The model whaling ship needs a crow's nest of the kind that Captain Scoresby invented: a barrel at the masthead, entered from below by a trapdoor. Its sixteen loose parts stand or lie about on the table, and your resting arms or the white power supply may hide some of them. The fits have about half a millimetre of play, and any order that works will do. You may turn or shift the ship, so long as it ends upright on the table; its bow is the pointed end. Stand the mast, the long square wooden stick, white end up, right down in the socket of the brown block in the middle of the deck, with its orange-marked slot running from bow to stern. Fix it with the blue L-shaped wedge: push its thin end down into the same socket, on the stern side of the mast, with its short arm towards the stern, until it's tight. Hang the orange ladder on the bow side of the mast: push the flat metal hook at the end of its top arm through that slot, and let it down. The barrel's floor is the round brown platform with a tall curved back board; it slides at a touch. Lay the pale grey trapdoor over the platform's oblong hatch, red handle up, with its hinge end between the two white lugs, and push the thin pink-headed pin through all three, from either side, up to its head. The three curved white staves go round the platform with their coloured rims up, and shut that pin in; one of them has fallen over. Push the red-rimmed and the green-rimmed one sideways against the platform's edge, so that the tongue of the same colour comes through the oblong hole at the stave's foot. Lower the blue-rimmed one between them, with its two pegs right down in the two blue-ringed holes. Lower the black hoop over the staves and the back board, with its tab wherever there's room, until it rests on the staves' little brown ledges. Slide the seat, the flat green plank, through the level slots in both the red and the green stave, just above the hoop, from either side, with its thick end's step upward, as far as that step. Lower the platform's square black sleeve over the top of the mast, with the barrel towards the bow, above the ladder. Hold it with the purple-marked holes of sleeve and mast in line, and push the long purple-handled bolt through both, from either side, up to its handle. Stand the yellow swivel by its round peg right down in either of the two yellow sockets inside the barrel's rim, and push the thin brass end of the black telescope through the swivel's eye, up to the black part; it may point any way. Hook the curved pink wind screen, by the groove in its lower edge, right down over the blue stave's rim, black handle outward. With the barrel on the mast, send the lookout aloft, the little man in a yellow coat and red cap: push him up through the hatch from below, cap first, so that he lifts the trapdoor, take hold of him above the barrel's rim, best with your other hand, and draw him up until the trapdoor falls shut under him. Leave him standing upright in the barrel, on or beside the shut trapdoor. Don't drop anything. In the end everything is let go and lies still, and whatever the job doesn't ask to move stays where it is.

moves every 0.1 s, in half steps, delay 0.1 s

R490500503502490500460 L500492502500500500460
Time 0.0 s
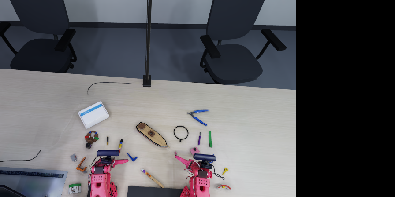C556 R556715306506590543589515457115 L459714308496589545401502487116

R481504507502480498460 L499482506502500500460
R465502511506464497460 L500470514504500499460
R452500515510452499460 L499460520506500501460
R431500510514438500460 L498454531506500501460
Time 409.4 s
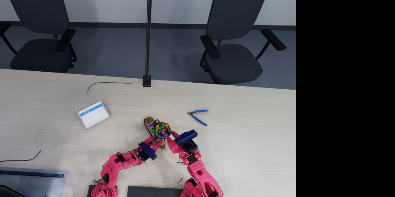C556 R525680330458543580412500453018 L520695335574497567567504426010

R495504497
R493504497
R493506497
R495504497
R495502497
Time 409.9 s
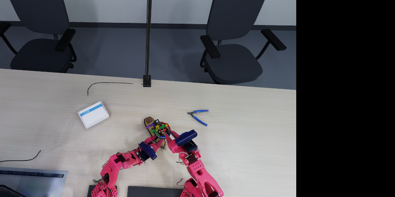C556 R525680330457543580412499453018 L520695335574497567567504426010

R498502498
R498502498
hold
hold
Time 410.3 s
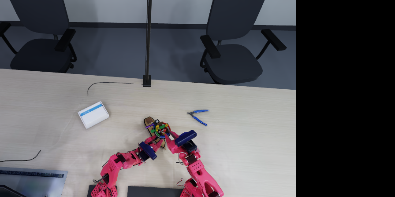C556 R525680329457543579412499453018 L520695335574497567567504426010

hold
R496504503500498498500
R495506507
R494508511
R492508511502498498500
R495502507
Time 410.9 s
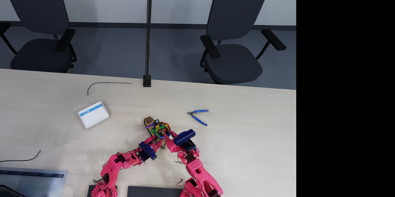C556 R523682331457543579412499452018 L520695335574497567567504426010

R495502507
R494504511
R497502509
R501498508
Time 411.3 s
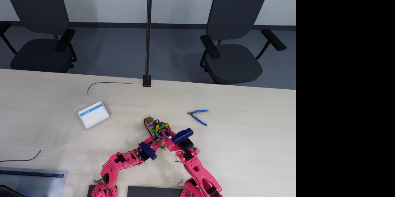C556 R523683332457545578412499452018 L520695335574498567567504426010

R502498512502502500500
R503498510
R505494507
R503494506
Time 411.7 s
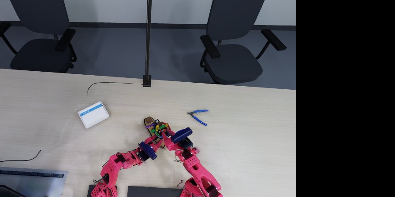C556 R522684333457545578412499452018 L520695335574498567567504426010

R503494504
R505494503
R505494503
R503496504
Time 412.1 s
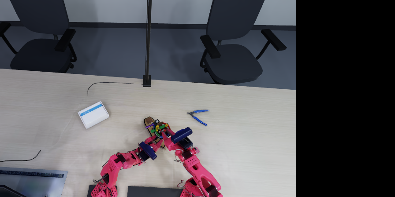C556 R522683333457544579412499452018 L520695335574498567567504426010

hold
hold
hold
hold
R500500500500500500482
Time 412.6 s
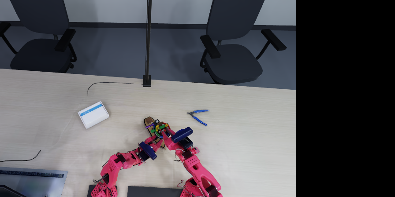C556 R522683333457544579412499453018 L520695335574498567567504426010

R500500500500500500482
R498500500500500500491
R498500498500498500491
R500500498500500500491
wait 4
L500500500500500500514
L500500502500500498508
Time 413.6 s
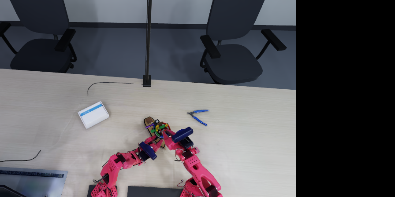C556 R523683334458544579412499453010 L521695334574497567567504426012

L500500500500500500506
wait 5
L500506498
L499506494
L490504487500502500500
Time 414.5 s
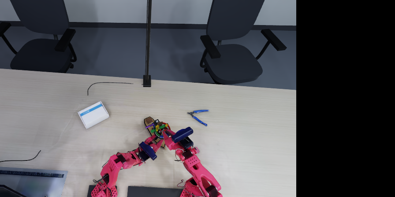C556 R523683334458544579412499453010 L521695334574497567567504426018

R500502500498502500491 L481502479
R500498500496502503491 L476504473
R502494502 L472506474
R502486502496504503491 L466508477498498500500
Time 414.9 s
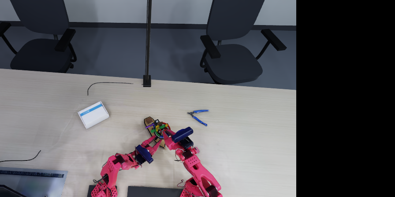C556 R523683334458544579412499453010 L515696330574497567567504426018

R502480502495504505491 L461508480498496502500
R502470502 L461514498490490512500
R502468502 L464520515483486519500
R502464502 L465518534479480521500
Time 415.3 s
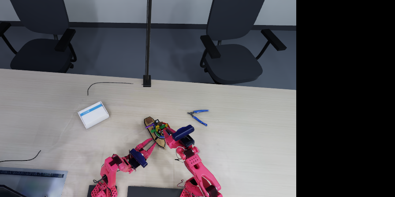C556 R523677334458545579411497454010 L509698328571505570570504429018

R502464502498502502491 L464512546475478522500
R502464502 L458506543473476522500
R504464501 L453502535473476520500
R504472501 L445500524473476520500
